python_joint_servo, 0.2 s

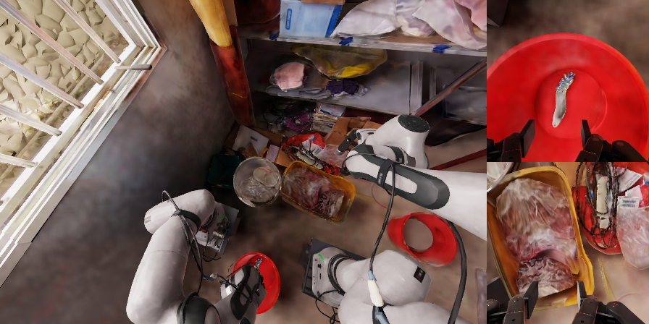R joints 63 -11 -58 -149 -9 140 -53, 419 -254 578, -4 7 -100, 90 -42 -7, 49. L joints -141 50 5 -136 -13 179 -140, -258 5 262, 13 2 -99, 26 -96 1, 57. Camera 76 -5 1346, 28 27 -92, 34 -93 -17
right.servo_j([1.101, -0.196, -1.006, -2.596, -0.154, 2.445, -0.918])
right.gripper.move(0.049)
left.servo_j([-2.467, 0.864, 0.096, -2.365, -0.233, 3.124, -2.447])
left.gripper.move(0.057)

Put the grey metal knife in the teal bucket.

right.gripper.move(0.050)
left.servo_j([-2.463, 0.614, 0.142, -2.583, -0.233, 3.062, -2.425])
